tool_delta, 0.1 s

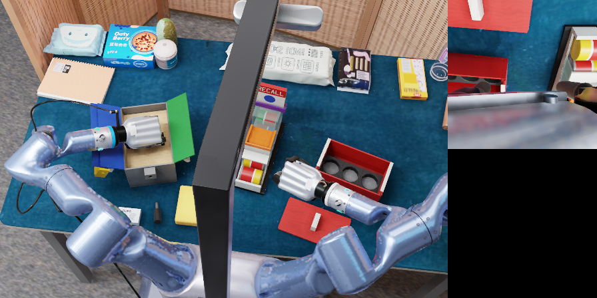R 195 1308 635, 12 91 40, -96 0 29, 77, tips -23 59 137, -29 153 136, -29 83 76, -47 87 73, -63 88 64. L -218 1385 793, -2 99 14, 99 0 15, 13, tips 31 91 130, 37 124 129, 36 85 76, 53 87 71, 71 91 66. Camera 1463, 0 87 48, 100 0 0

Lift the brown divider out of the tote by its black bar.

R500500500500500500505i500499500m500500500r500500500 L503499477501500500487i500500500
